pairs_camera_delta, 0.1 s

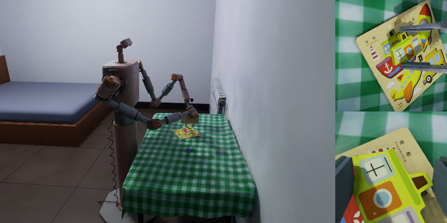R 178 110 2061, 7 47 88, 100 1 -8, 49. L 182 -18 2114, 24 95 -21, -9 -19 -98, 78. Camera 863, 0 -94 -34

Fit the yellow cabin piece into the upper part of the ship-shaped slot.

R: position x=+0 y=+7 z=+1 rotation rx=-0.1 ry=-0.2 rz=-0.1 grip=-5 | L: position x=+0 y=+0 z=+0
